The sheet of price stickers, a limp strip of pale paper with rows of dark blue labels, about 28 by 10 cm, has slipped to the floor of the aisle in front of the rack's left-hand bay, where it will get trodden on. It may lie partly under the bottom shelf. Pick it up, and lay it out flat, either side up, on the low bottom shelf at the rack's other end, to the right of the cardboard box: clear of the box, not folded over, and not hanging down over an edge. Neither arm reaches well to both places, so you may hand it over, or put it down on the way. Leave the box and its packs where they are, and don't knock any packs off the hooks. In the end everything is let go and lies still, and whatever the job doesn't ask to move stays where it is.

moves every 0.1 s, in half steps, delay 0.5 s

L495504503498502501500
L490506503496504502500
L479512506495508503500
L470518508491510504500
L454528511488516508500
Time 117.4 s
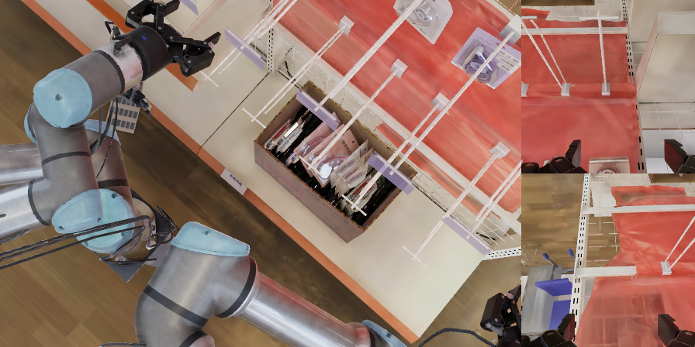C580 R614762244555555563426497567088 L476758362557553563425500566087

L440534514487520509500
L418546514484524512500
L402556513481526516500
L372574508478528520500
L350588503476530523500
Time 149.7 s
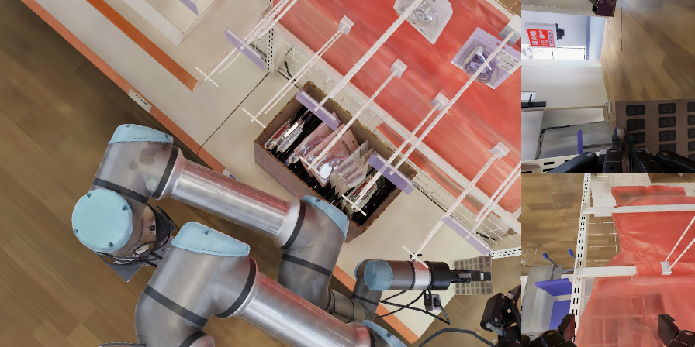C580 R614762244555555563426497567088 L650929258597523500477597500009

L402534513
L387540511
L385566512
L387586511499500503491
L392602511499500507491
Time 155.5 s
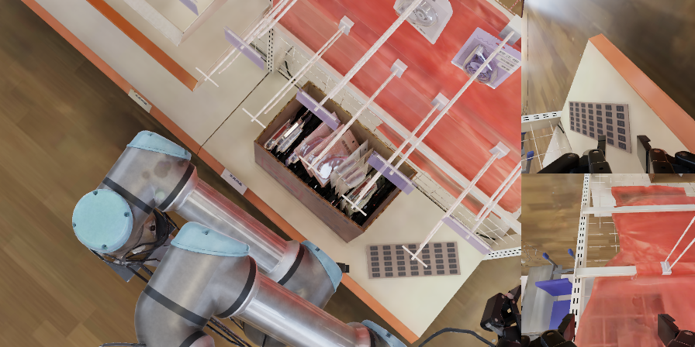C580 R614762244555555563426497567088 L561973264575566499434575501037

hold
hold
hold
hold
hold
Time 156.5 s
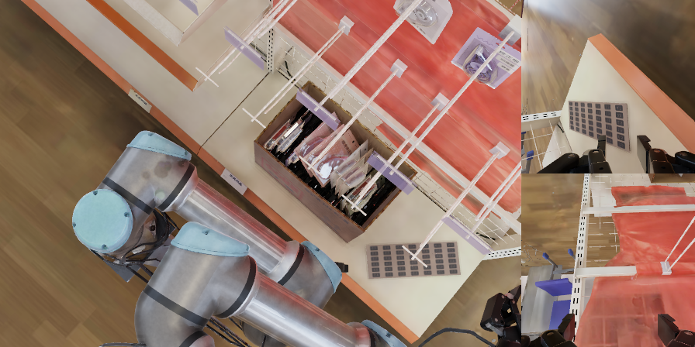C580 R614762244555555563426497567088 L560973265575566499434575501037

hold
hold
hold
hold
hold
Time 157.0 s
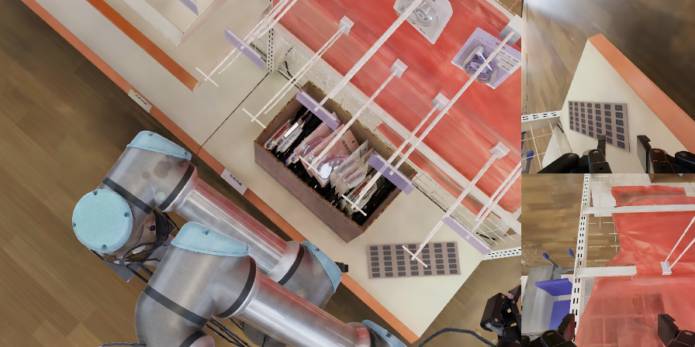C580 R614762244555555563426497567088 L560973265575566500434575501037

done
